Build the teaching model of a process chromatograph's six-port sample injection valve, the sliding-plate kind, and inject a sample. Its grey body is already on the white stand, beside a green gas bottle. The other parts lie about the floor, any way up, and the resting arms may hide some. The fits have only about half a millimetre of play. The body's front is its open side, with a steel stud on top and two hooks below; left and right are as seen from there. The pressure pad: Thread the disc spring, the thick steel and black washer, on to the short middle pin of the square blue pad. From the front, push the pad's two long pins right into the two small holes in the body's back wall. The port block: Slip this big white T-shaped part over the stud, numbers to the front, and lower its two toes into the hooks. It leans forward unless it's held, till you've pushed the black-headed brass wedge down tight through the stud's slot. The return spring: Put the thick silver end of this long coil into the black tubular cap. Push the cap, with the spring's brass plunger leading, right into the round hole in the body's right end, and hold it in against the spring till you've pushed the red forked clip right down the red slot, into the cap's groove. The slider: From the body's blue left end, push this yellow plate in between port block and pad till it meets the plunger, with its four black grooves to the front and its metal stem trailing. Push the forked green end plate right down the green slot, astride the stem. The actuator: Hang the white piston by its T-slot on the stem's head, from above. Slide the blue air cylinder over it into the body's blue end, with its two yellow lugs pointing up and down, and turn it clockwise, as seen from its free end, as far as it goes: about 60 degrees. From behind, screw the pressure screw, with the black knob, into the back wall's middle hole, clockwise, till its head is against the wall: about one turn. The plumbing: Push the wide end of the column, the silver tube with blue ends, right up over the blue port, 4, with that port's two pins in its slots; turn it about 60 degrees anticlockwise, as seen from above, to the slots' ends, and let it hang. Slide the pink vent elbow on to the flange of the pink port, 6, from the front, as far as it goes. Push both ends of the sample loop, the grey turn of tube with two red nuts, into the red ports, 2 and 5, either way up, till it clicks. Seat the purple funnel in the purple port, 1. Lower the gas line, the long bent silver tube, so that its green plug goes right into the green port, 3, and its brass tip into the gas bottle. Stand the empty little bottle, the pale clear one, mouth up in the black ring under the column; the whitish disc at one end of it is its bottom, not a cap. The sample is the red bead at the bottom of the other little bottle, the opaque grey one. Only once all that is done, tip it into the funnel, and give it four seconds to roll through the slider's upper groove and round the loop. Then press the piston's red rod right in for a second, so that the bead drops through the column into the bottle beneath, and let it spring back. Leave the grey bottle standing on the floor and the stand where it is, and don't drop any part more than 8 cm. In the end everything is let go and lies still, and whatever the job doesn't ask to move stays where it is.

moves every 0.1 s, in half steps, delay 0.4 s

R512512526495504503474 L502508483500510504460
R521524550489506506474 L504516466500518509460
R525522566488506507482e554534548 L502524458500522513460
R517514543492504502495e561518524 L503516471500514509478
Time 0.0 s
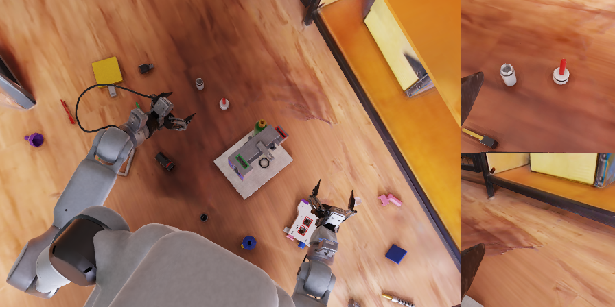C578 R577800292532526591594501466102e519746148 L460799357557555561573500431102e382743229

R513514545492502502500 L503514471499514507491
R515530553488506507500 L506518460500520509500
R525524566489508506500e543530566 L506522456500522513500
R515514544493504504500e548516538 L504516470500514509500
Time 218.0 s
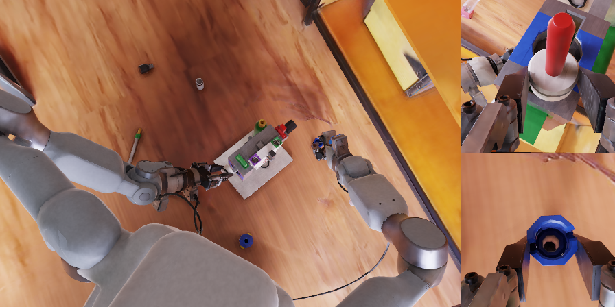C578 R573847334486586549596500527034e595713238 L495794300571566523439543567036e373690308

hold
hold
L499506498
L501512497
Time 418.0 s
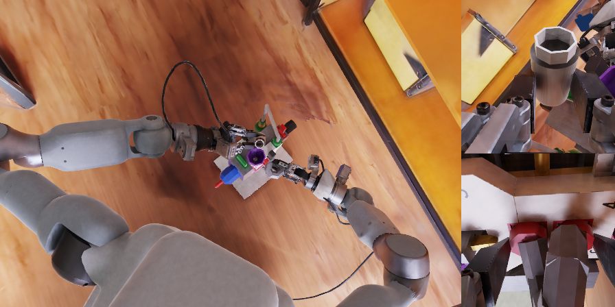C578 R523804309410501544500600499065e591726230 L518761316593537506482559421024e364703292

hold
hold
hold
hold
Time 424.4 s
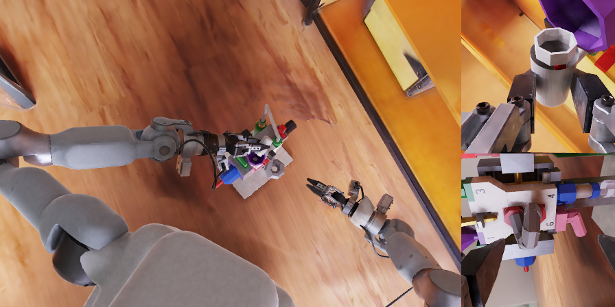C578 R554806293419518555514598490075e605712212 L522767314592538507467569564024e368706295

L499496498
hold
hold
hold
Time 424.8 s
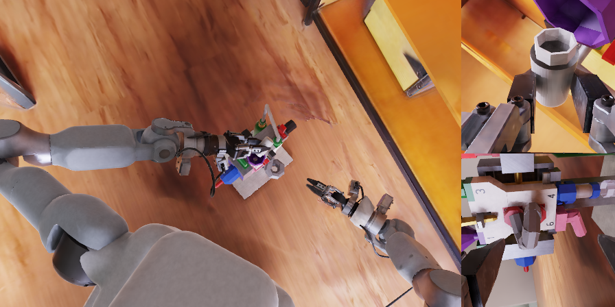C578 R554806293419518555514598490075e605712212 L522766313592538506470562573024e368706295

hold
hold
hold
hold
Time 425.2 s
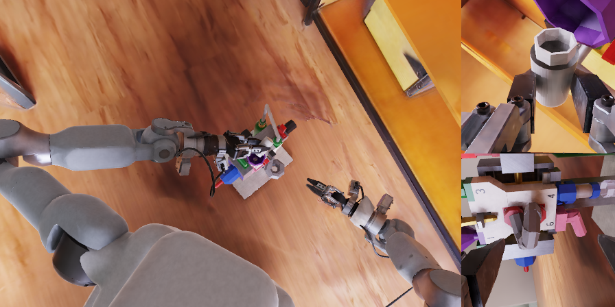C578 R554806293419518555514598490075e605712212 L522766313592538506470562573024e368706295

hold
hold
hold
hold
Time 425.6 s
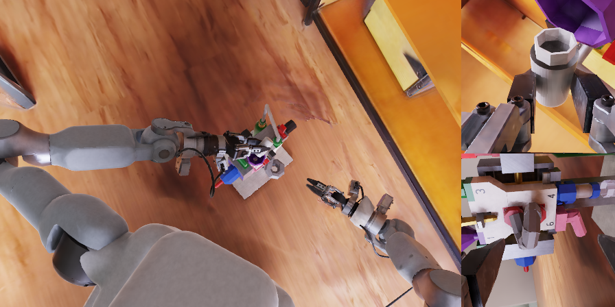C578 R554806293419518555514598490075e605712212 L522766313592538506470562573024e368706295

hold
hold
hold
hold
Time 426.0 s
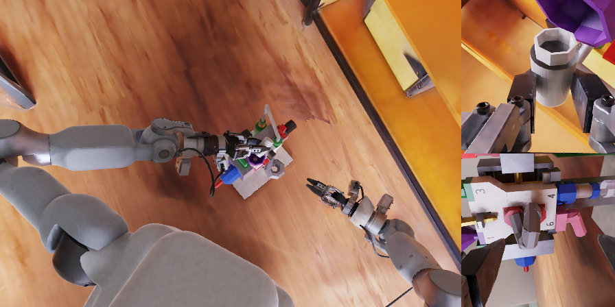C578 R554806293419518555514598490075e605712212 L522765313592538506470562573024e368706295

hold
hold
hold
hold
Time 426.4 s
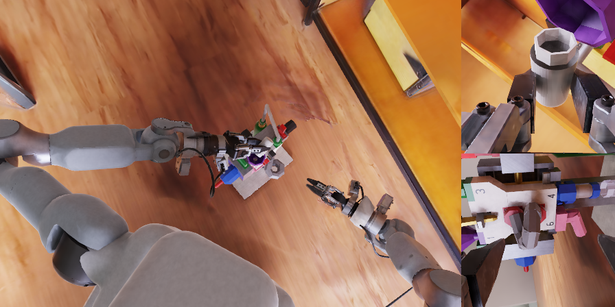C578 R554806293419518555514598490075e605712212 L522765313592538506470562573024e368706295

hold
hold
hold
hold
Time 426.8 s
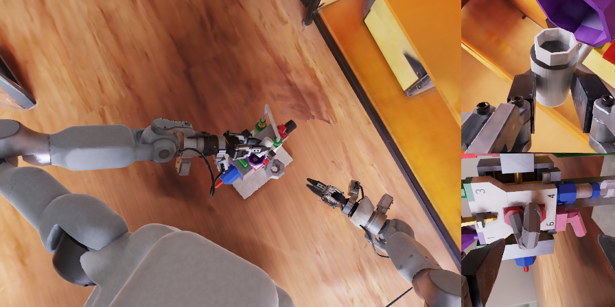C578 R554806293419518555514598490075e605713212 L522765313592538506470562573024e368706295

hold
hold
hold
hold
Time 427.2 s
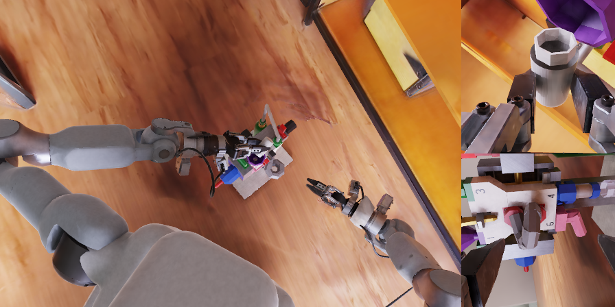C578 R554806293419518555514598490075e605713212 L522765313592538506470562573024e368706295

L488478500486494499490
L477456499471488497490
L474466507469484497490
L476488511469484497490
L475502513468482495490
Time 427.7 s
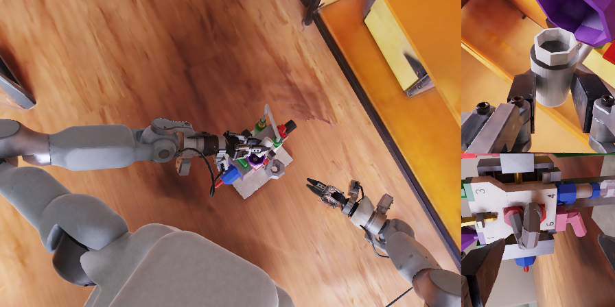C578 R554806293419518555514598490075e605713212 L521765313592538506469564571024e367705295

L476506518468482495490
L476514518468482495490
L474516523469482497490
L472520520469482497490
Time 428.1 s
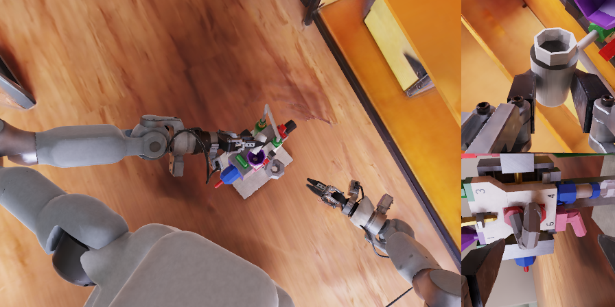C578 R554806293419518555514598490075e605713212 L517759314593537508464579549024e363698293

L472520520468480495490
L470528521468480495490
L469532519468482495490
L467538518468482495490
